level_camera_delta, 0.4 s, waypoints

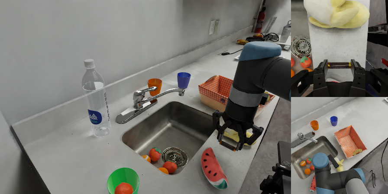R 263 394 386, 0 100 0, 73 0 -68, 45. Camera 457, -1 51 86, 100 1 0

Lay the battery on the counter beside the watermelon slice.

R498511495500500500460
